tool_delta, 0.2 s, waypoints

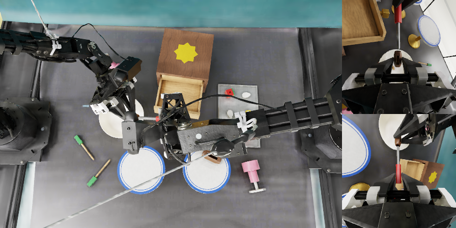R -12 660 185, -20 89 42, -5 -43 90, 15. L -122 731 217, 44 66 -61, -43 -44 -79, 23. Camera 787, -1 96 29, 100 1 0

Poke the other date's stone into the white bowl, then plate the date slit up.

R501499505500499500485 L500500500500500500496
